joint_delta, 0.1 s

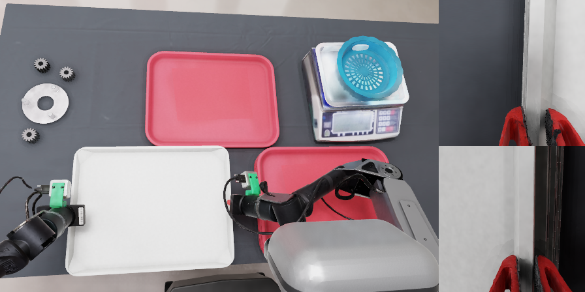R joints 9 164 -45 -52 -89 118, 267 46 95, 22 39 -89, -2 -91 -41, 7. L joints -9 85 -47 39 50 -51, 277 484 94, 34 -1 -94, -2 -100 0, 10. Camera 183 206 1010, 27 -14 -95, -7 -99 13

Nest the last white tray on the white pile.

R490499495493502493493 L511502497509492496490
